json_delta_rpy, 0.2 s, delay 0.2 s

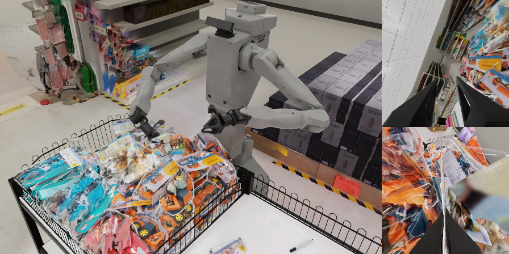R 560 -62 332, -8 83 -56, 75 42 51, 2. L 545 240 573, 95 -30 -2, -16 -41 -90, 40. Camera 1569 1067 1482, -62 -55 -56, -67 75 0

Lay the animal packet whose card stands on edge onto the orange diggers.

{"right": {"position": {"x": 0.4, "y": 1.0, "z": -0.9}, "grip": 0.00}}
